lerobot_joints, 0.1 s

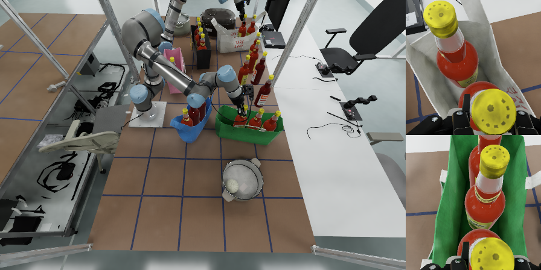R joints 62 -78 102 -141 -79 -22, 666 -521 246, 46 -3 -88, -7 -100 0, 37. L joints -61 -120 -76 -52 71 39, 789 553 244, 46 -12 -88, -25 -97 0, 37. Camera 425 -1127 1007, 0 50 -86, 100 2 1
{"right_j1.pos": 61.7, "right_j2.pos": -77.6, "right_j3.pos": 101.6, "right_j4.pos": -141.4, "right_j5.pos": -78.7, "right_j6.pos": -22.1, "right_grip.pos": 42, "left_j1.pos": -61.4, "left_j2.pos": -120.3, "left_j3.pos": -75.8, "left_j4.pos": -51.8, "left_j5.pos": 70.7, "left_j6.pos": 39.3, "left_grip.pos": 42}

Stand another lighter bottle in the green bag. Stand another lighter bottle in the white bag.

{"right_j1.pos": 61.8, "right_j2.pos": -77.2, "right_j3.pos": 102.1, "right_j4.pos": -142.1, "right_j5.pos": -78.8, "right_j6.pos": -22.0, "right_grip.pos": 0, "left_j1.pos": -61.4, "left_j2.pos": -120.6, "left_j3.pos": -76.3, "left_j4.pos": -51.1, "left_j5.pos": 70.8, "left_j6.pos": 39.3, "left_grip.pos": 1}
